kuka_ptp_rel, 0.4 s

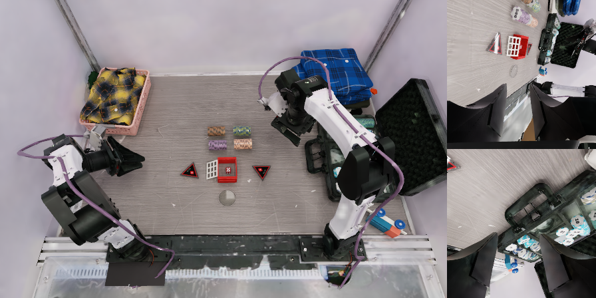R joints 22 104 96 -74 9 -28, 330 -218 160, 20 -8 -98, 73 -65 20, 56. L joints 37 83 55 -63 63 8, 244 304 159, 53 -71 -46, 19 -44 88, 33. Camera -179 21 955, 50 2 -87, 0 -100 -2

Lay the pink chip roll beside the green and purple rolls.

R: PTP_REL {A1 -0.13, A2 0.09, A3 0.20, A4 -0.13, A5 -0.01, A6 -0.12}
R: GRIP(56.5)
L: GRIP(33.6)
